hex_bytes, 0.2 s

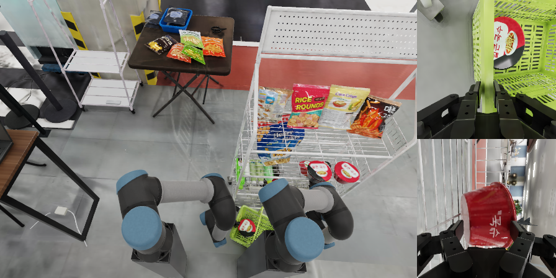R 716 1400 666, -2 19 98, -1 -98 19, 65. L 209 1661 409, 34 93 -17, 83 -38 -41, 17. Camera 1849, 2 83 56, 100 -2 0

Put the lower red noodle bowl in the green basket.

7FB80880E7BA80580F3AA800800800800800800FF6
